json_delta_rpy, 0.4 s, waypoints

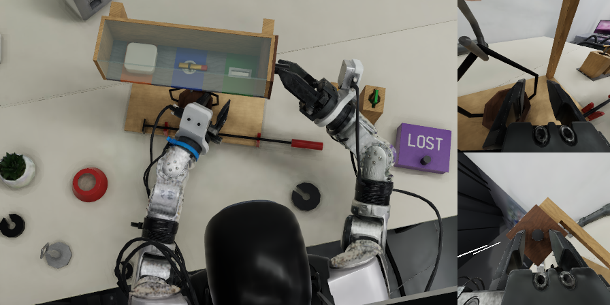R 350 -101 235, 61 68 40, 68 -18 -71, 36. L 381 0 67, 78 -59 -21, -60 -80 -1, 32. Camera -5 42 1085, 27 -4 -96, -16 -99 0

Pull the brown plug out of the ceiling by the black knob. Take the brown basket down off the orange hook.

{"right": {"position": {"x": 0.1, "y": 0.3, "z": -0.5}, "rotation": {"roll": 0.0, "pitch": 0.1, "yaw": -0.1}, "grip": 0.39}, "left": {"position": {"x": 1.1, "y": 0.0, "z": 1.9}, "rotation": {"roll": -0.5, "pitch": 0.0, "yaw": 0.1}, "grip": 0.35}}
